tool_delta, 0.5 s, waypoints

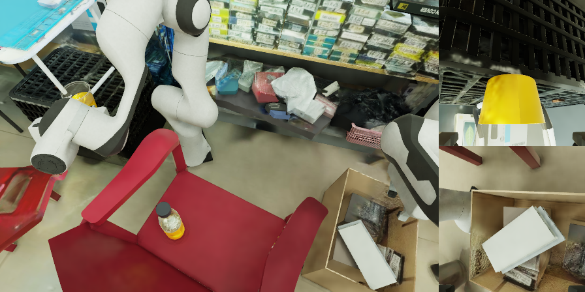R 476 608 216, -9 89 -45, 33 45 83, 78. L -450 588 512, -24 38 89, -97 -1 -26, 78. Camera 997, 1 84 54, 100 -1 0

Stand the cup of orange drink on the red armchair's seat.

R500500500500501500501 L515497546500497499499
